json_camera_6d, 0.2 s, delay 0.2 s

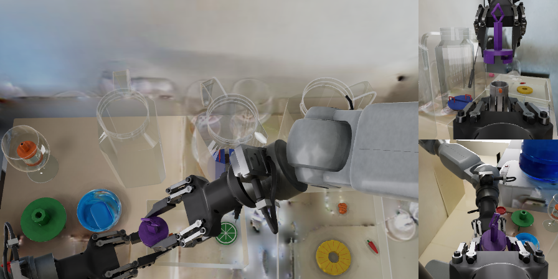R -86 140 768, -76 44 48, -27 -88 39, 45. L -80 174 847, 92 -25 29, 35 86 -38, 31. Camera 962, 0 -40 -92
{"right": {"position": [-0.086, 0.140, 0.768], "rotation": [-0.593, -0.161, -0.789, -0.274, -0.881, 0.385], "gripper": 0.045}, "left": {"position": [-0.080, 0.174, 0.847], "rotation": [0.160, -0.451, -0.878, 0.350, 0.858, -0.377], "gripper": 0.031}}

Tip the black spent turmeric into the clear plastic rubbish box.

{"right": {"position": [-0.007, 0.144, 0.797], "rotation": [-0.697, -0.143, -0.702, -0.228, -0.884, 0.407], "gripper": 0.033}, "left": {"position": [-0.065, 0.145, 0.862], "rotation": [0.313, -0.130, -0.941, 0.267, 0.963, -0.045], "gripper": 0.018}}
